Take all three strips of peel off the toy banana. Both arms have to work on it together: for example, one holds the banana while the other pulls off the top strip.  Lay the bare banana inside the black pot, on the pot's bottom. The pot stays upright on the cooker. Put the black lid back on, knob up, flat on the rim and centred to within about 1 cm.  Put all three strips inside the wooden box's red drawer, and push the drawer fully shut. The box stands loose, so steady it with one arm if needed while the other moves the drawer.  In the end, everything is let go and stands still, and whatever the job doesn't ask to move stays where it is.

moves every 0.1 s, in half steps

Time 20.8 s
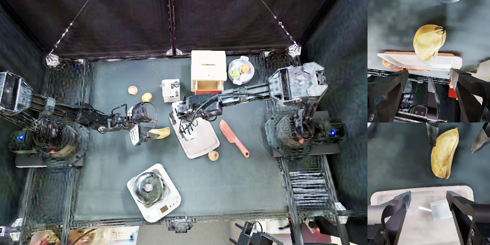C569 R491720326477597494465497594053 L472721329579561512476512596054

R478500503492512503500 L454484503490514501500
R490496507496506502500 L470492502496510502500
R493496512 L486500505502506502500
R495496512 L496504502
R495496510 L500504502
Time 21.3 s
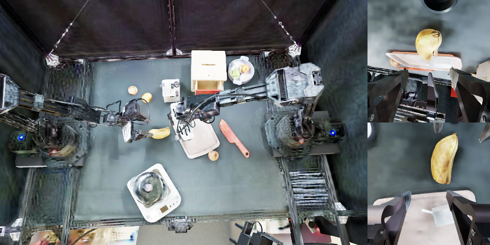C569 R490721326476597493467499594054 L467719329579561505482515597054

R495496510 L500502504
R495496510 L500502504
R495496512
R495496510 L500502504
R497498510 L500502504
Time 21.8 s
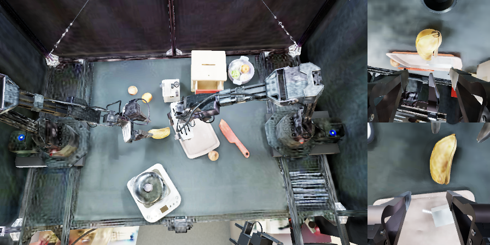C569 R489720326475597492468500595054 L467719329579561505482515597054

R497498508 L500504504
R498498504 L500504504
L500504504
L502502504
L502502504
L500504504
L502502504
L502502504
L502502504
L502502504
L502502504
L502502504
L502502504
L500504504
L500504504
L500502504
L518520499510506503500
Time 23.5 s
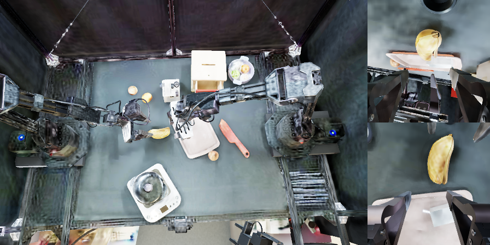C569 R489720327475597492469500595054 L467720329578562506482514597054

L536538496520512503500
L549550493522514501500
L551554489520512499500
L540552497512506499500
L530546504
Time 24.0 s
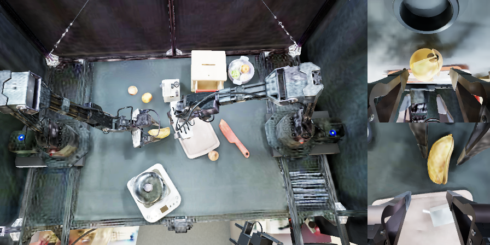C569 R489720327475597492469500595054 L474731328578563508490500599054

L517526509
L511506515
L507492518
L503490520
L503484518
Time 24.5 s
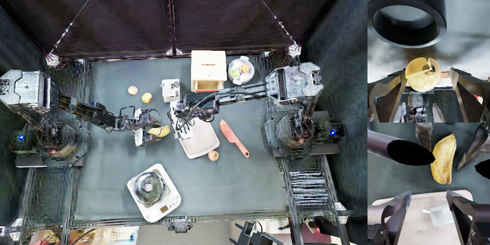C569 R489720327475597492469500595054 L475734331577563508490499600054

L505478516
L505466508
L506458502
L490446495492498495500
L474440492482496495500
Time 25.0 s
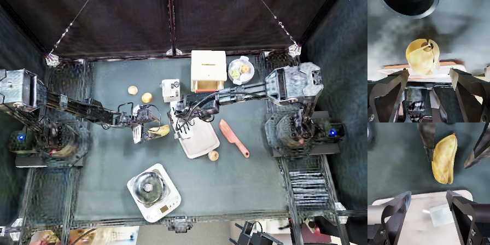C569 R489720327475597492469500595054 L474727331578562506489504599054

L456446495480494497500
L448454499482494499500
L464472500490498499500
L482490501
L494500502
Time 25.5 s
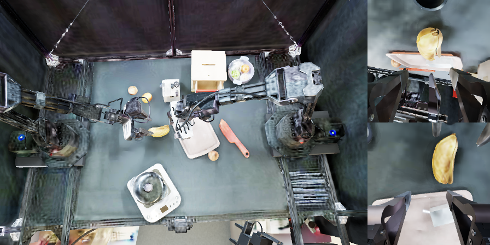C569 R489720327475597492469500595054 L467719330579561502486515598054

hold
hold
hold
hold
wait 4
R484504505516494505500
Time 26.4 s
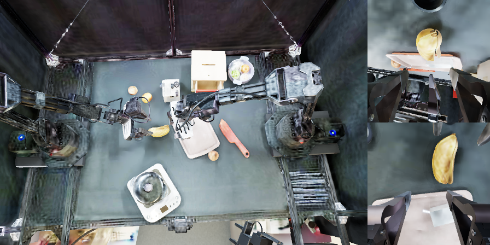C569 R489720328475597493469498595054 L467719330579562502486514598054

R467510510531490510500
R451530511537488514496
R443544506537484514500
R457552509525488510500
R471554510512494505500
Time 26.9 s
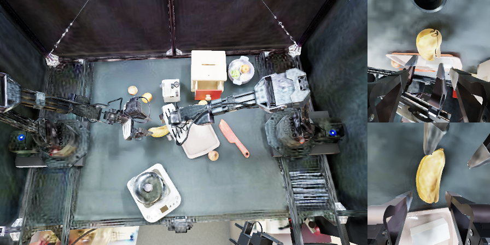C569 R480728331467594512463475590051 L467719330579562502486515598054

R486544507
R491534507
R496520506
R498510506
R500504502
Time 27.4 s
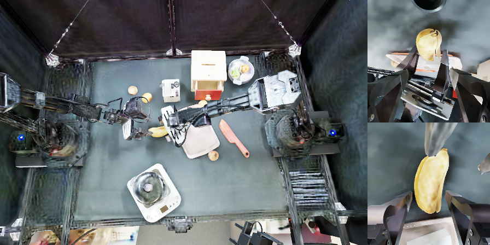C569 R478733331466593513462474589051 L467719330579562502486515598054

R500502502
R500502502
hold
R502504502
R502504502
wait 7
R502500500 L502500494508498497473
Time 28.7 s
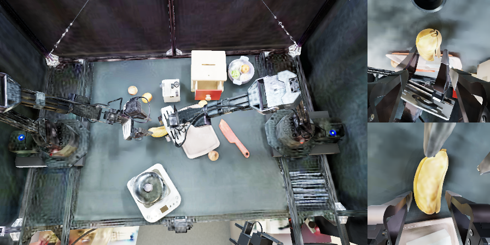C569 R478733332466593513463474589051 L467719331579561503486513598048

L503502488516498495473
R500500500500500500474 L501508480520498497485
R500500500500500500474 L501512478520496499500
R500500500500498500485 L501514482524494504500
R500500500500498500491 L499514482526494508500
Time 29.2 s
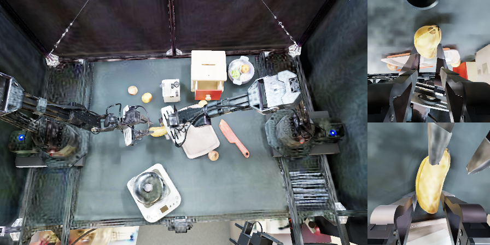C569 R478733332466593513463474589034 L468720329580558517485493599028

R502500500500500500491 L499514482525492512500
R502500500500500500491 L501512482523492514500
L505506488512494507500
L505504492
L504502498
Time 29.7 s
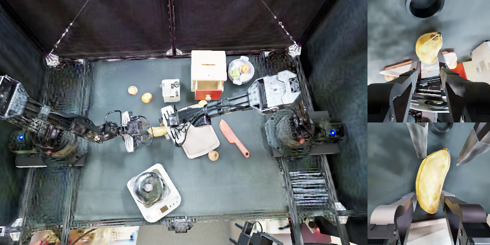C569 R478733332466593513463474589033 L467722327575560527482480596028

L506500496
L506500496
L506500496
L506500494
L506500494
L504500494
L506500494
L504500494
L506500494
L506500494
L504498494
L504498494
L504500494
L506498494
L506500494
L504500494
L506498494
L504500494
L504500494
L506500494
L504500496
L504498494
L502500494
L502500496
L520506501502504500500
L540512507502508500500
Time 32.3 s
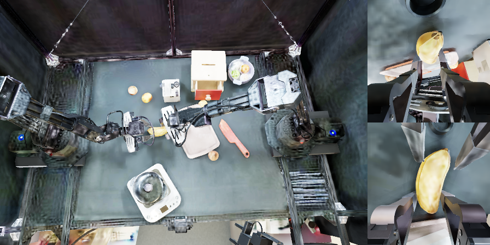C569 R478733332466593513463474589033 L469722327576560526484479596028

L537522512500506500500
L527532516
L515532509
L508526507
L504520506
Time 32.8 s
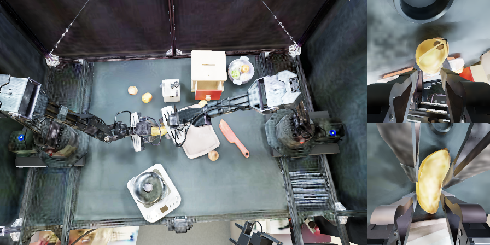C569 R478733332466593513463474589033 L474728328576560524486479597028

L502518506
L502510504
L500506502
hold
hold
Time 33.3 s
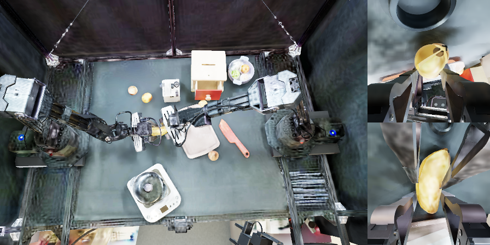C569 R479733332466593513463474589033 L474730329576560524486479597028

hold
L500502502500500500491
L500502502500500500491
L498502502500500502493
L498502500500500502494
L498502500500500502494
L500502500500500502504
L500502500
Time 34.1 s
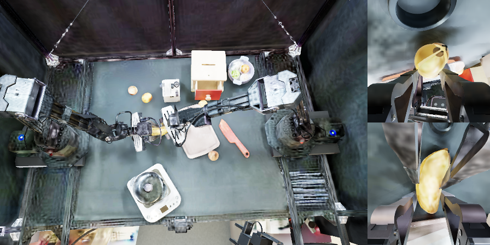C569 R479733332466593513463474589033 L474730329576560524486479597026

L498502502
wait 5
L500490500
L498482498
L498472498
L500464496
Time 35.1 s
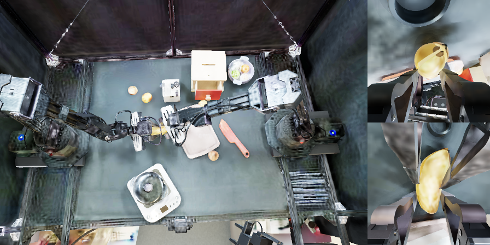C569 R478732332465593513463474589033 L474728329575561525486478597026

R502504500 L502462494
R502504498 L503464492
R502506500 L505474490
R502506500 L505484492
R500504498 L505488492
